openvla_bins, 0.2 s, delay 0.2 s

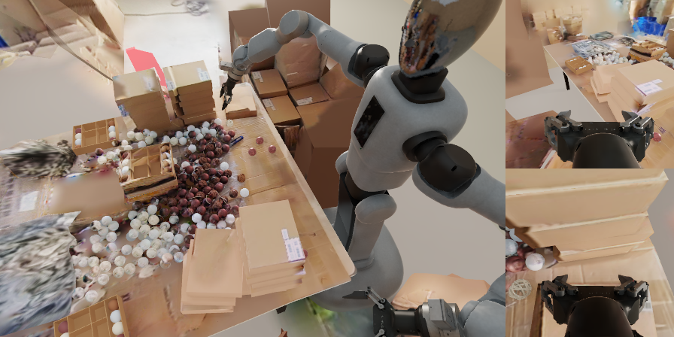R -171 -348 1661, -43 61 67, -17 -78 60, 102. L 211 360 736, -79 24 57, 21 -77 61, 102. Camera 1138, -1 -61 -80

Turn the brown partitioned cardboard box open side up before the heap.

150 124 128 128 129 126 254 128 128 128 128 128 128 255
